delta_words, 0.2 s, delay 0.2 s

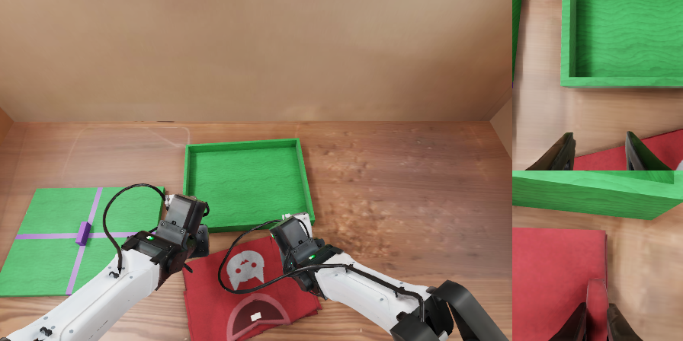R 114 756 261, 9 86 49, 98 -17 12, 11. L -154 692 270, -3 87 48, 100 -1 8, 33. Camera 783, 0 83 55, 100 0 0

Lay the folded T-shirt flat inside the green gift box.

R right 0 tipaway 0 close 11 L left 7 down 7 near 31 ccw 7 open 1
